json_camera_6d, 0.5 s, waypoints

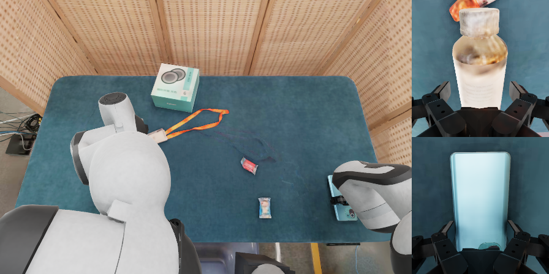R 504 237 809, -2 37 93, 100 -1 2, 72. L -256 114 826, -4 66 75, 100 8 -2, 85. Camera 859, 1 -37 -93
{"right": {"position": [0.504, 0.237, 0.809], "rotation": [-0.012, -0.931, 0.365, 1.000, -0.006, 0.019], "gripper": 0.072}, "left": {"position": [-0.256, 0.114, 0.826], "rotation": [0.078, -0.745, 0.662, 0.996, 0.085, -0.022], "gripper": 0.085}}

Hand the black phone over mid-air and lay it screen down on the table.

{"right": {"position": [0.512, 0.237, 0.819], "rotation": [-0.012, -0.926, 0.378, 1.000, -0.011, 0.006], "gripper": 0.057}, "left": {"position": [-0.257, 0.115, 0.832], "rotation": [0.062, -0.768, 0.638, 0.998, 0.069, -0.013], "gripper": 0.085}}
